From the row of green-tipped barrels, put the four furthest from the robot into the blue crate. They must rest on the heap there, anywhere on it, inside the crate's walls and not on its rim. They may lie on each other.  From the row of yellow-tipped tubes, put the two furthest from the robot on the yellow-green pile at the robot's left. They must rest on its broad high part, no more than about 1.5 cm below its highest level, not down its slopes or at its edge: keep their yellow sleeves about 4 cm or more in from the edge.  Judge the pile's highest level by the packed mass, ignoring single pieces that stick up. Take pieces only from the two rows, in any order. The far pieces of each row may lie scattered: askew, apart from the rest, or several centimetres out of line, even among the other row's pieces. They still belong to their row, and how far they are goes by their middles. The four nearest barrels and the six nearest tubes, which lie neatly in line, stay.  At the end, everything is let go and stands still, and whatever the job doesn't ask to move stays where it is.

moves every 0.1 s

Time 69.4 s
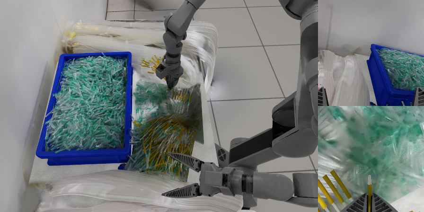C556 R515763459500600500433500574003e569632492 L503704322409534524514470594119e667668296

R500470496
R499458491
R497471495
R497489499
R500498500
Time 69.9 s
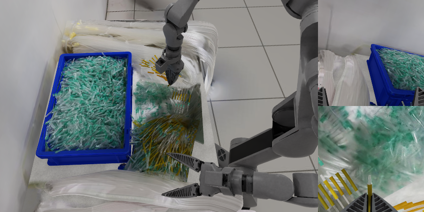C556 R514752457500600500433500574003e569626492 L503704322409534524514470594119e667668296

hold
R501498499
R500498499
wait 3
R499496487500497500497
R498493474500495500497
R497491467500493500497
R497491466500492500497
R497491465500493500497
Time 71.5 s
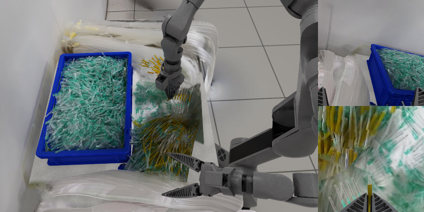C556 R512744428500600500420501560003e559622475 L503704322409534524514470594119e667668296

R496496474500495500497
R494496469501495501497
R496496463500494500497
R500499475500496500497
R499500476501496500497
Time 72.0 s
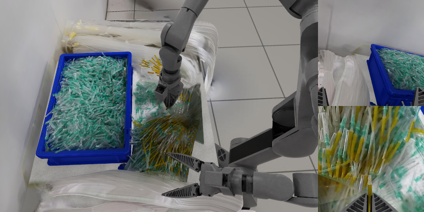C556 R510742413500600500415500553003e555621464 L503704322409534524514470594119e667668296

R498500469501495500497e493498470
R497500463500495500497e494498466
R497499473500496500497
R497500474500496500497
R495500469500496501497
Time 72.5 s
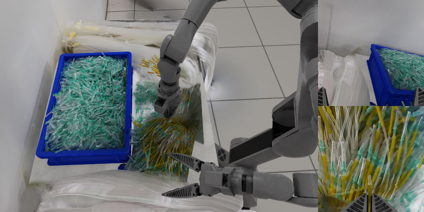C556 R508741398500600500412500547003e552621450 L503704322409534524514470594119e667668296

R497501463500496501497
R499502474501497500497
R499503474501496500497
R497502469500496500497
R498502464500495500497
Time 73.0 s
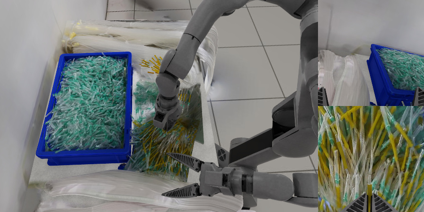C556 R506740382500600499409500542003e553626436 L503704322409534524514470594119e667668296

R499503475501496500497
R500507475501497500497
R498510470500497500497
R501511469499495500497
R506515481500499498497e513551480
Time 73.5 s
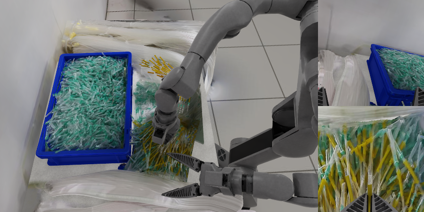C556 R503741368497600499406498535003e556638422 L503704322409534524514470594119e667668296

R508521492e513545485
R508528497501502497497e513540490
R511522498500501496515
R509511498500500497515
R503504499501500499512
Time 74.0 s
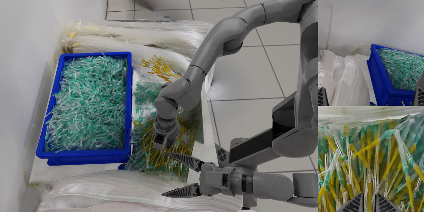C556 R505748367499600499407499536016e561652418 L503704322409534524514470594119e667668296

R502503500
R503503499
R502502499e498497502
Re498495502
R500490501e495489503
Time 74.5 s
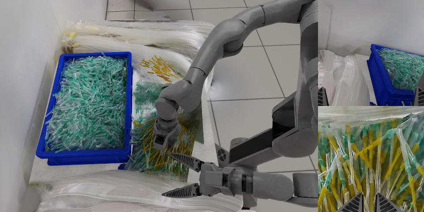C556 R505749367500600500407500536016e561653417 L503704322409534524514470594119e667668296

R499480502e493482504
R494466508501500502518
R498460513500500501518
R492455519501500503525
R492455520501500503518
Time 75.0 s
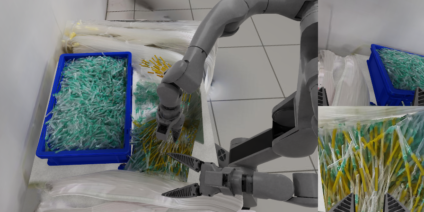C556 R509735369502600499407502536040e555637425 L503704322409534524514470594119e667668296

R492471513501500502510
R492488508
R497497502
R498499500
R498499500
R498499500
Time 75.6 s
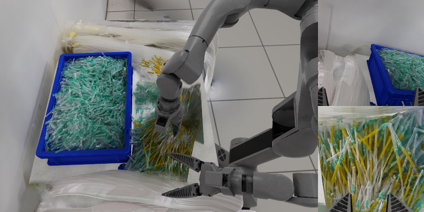C556 R507728373500600500407500536049e554631428 L503704322409534524514470594119e667668296

R498499500
hold
hold
hold
hold
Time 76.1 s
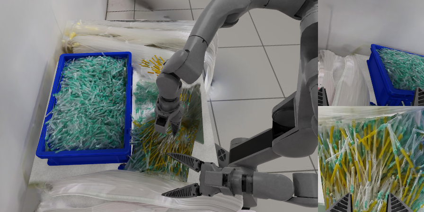C556 R507727373500600500407500536049e554631428 L503704322409534524514470594119e667668296

hold
hold
hold
hold
hold
